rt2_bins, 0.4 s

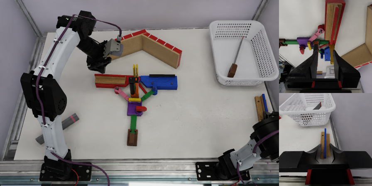R 220 -523 55, 98 -8 -17, -8 -100 -1, 31. L 381 155 172, 0 -51 -86, 100 -4 2, 38. Camera -177 -14 929, 50 3 -87, 0 -100 -3

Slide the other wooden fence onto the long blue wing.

0 130 129 122 130 129 127 169 128 128 128 128 128 128 147
